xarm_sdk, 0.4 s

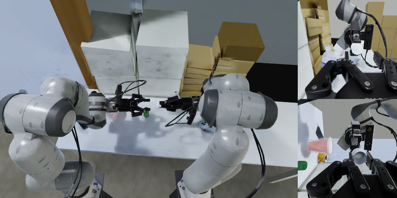R 380 -130 253, 0 100 0, 0 0 100, 31. L 378 -59 256, -1 -100 0, -100 1 0, 57. Camera -160 -24 1126, 55 -4 -83, -3 -100 2
right.set_servo_cartesian([379.7, -129.8, 253.0, 90.2, -0.1, -179.9])
right.set_gripper_position(303)
left.set_servo_cartesian([377.8, -58.6, 255.5, 89.7, -89.8, 0.0])
left.set_gripper_position(549)

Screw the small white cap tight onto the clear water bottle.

right.set_servo_cartesian([380.0, -130.0, 255.6, 89.9, 0.1, -179.9])
right.set_gripper_position(0)
left.set_servo_cartesian([377.9, -59.6, 255.0, 115.2, -89.8, -25.3])
left.set_gripper_position(551)
